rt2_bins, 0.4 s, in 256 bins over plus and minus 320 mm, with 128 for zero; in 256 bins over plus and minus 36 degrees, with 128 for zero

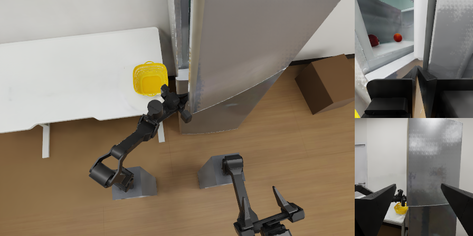R -120 -215 556, 94 19 29, 18 -98 5, 86. L 311 -91 336, 49 -87 -6, -87 -49 2, 0. Camera -85 14 1224, 32 -4 -95, -13 -99 0

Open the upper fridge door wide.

0 128 128 128 128 128 128 0 119 125 128 128 128 125 255
